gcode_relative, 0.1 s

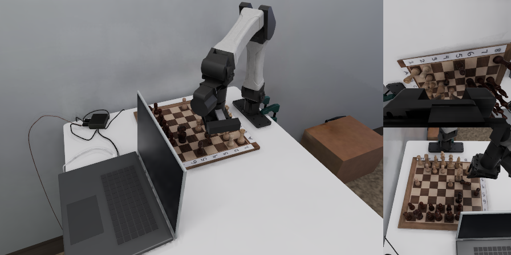R 248 100 102, -4 -12 -99, 98 -19 -2, 28. Camera 584 732 644, -31 -72 -62, -92 39 0

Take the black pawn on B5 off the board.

G91 G1 X-0.4 Y0.3 Z-11.1 A-0.1 B0.0 C-0.4 S27.7
